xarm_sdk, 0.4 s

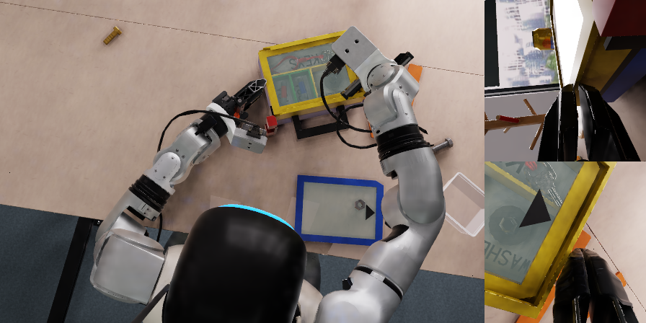R 430 -100 71, 48 19 -86, 81 -47 35, 0. L 347 65 68, 87 -47 -16, -14 7 -99, 4. Camera 56 7 920, 17 6 -98, 30 -95 0
right.set_servo_cartesian([429.9, -100.0, 71.1, 158.0, -22.3, 68.5])
right.set_gripper_position(0)
left.set_servo_cartesian([346.5, 64.8, 67.8, -99.3, -0.3, -118.4])
left.set_gripper_position(43)

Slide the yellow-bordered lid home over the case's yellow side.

right.set_servo_cartesian([427.8, -96.2, 70.2, 158.3, -22.6, 68.9])
left.set_servo_cartesian([345.0, 57.2, 68.7, -99.3, -0.2, -120.2])
left.set_gripper_position(168)
